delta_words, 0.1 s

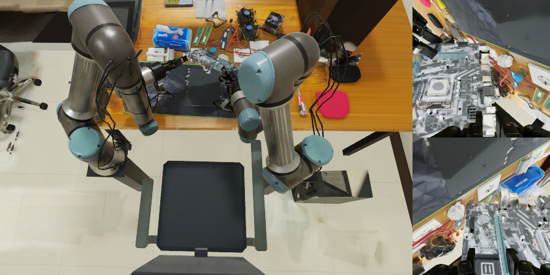R 101 908 648, -21 29 93, -80 -60 0, 41. L -94 887 692, 76 21 62, -55 72 43, 19. Camera 1066, 1 94 34, 100 -1 0

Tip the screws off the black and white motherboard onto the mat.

R left 2 near 6 tipaway 4 tipright 1 close 40 L down 2 near 8 tipaway 4 cw 1 tipright 1 close 19
